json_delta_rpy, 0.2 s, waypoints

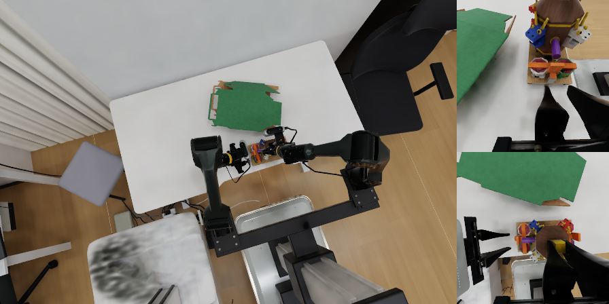R 231 -22 145, 36 -2 -93, -6 -100 0, 19. L 233 104 60, 1 -69 -72, -100 -1 -1, 34. Camera 42 257 1255, 20 -6 -98, -29 -96 0

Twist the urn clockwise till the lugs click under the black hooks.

{"right": {"position": {"x": -1.9, "y": 0.5, "z": -1.0}, "rotation": {"roll": 0.0, "pitch": 0.0, "yaw": 1.3}, "grip": 0.00}, "left": {"position": {"x": 0.7, "y": 10.3, "z": 9.2}, "rotation": {"roll": 0.0, "pitch": 0.3, "yaw": 0.3}}}
